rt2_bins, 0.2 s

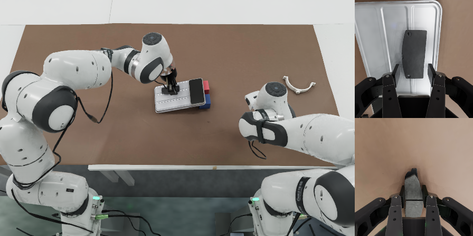R 296 -337 12, 0 1 -100, 93 -38 -1, 33. L 492 5 51, 1 -21 -98, 100 6 0, 53. Camera -154 -19 1092, 43 1 -90, 0 -100 -1

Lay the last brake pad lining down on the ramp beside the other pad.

0 128 128 135 128 128 128 254 127 129 136 125 128 128 104
